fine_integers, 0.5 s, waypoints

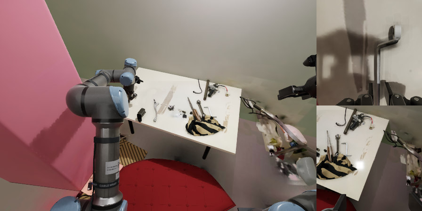R 370 -445 444, 49 1 -87, 2 -100 0, 88. L 747 307 23, -13 19 -97, -43 -89 -12, 21. Camera -103 42 911, 67 3 -74, 3 -100 -2
37017,-44468,44392,-30388,-297,-7950,8755,74691,30691,2343,-29012,6479,2568,2077

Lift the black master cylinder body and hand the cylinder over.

37018,-44467,44394,-30387,-297,-7951,8759,74647,30758,7819,-29432,2452,2675,2102
